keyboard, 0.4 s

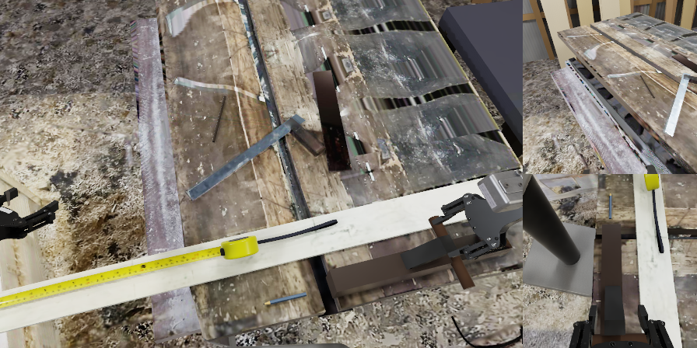R 307 591 211, -56 82 -13, -23 0 97, 49. L -369 554 254, 27 55 79, 94 0 -33, 70. Camera 758, 0 88 48, 100 0 0

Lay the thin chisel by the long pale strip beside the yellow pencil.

L> d16 f20 w53 i2 q2 l10
